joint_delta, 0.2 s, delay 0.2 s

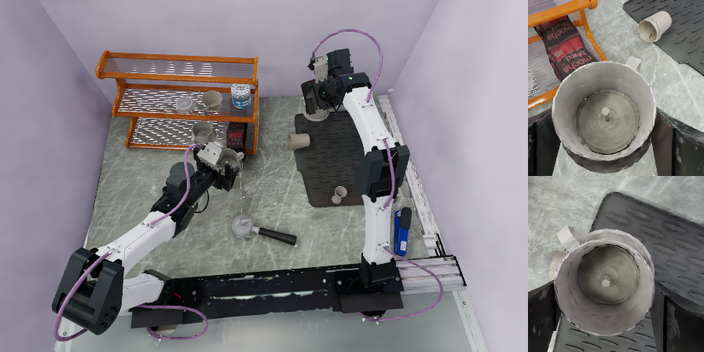R joints 8 133 134 -53 -8 -11, 556 -209 171, 58 23 -78, 36 -93 -1, 75. L joints -27 75 34 28 10 4, 347 100 180, 78 -59 -20, -60 -80 -2, 74. Camera -100 17 957, 45 -3 -89, -7 -100 0

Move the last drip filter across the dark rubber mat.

R521334331442291210484 L698529461531527510483
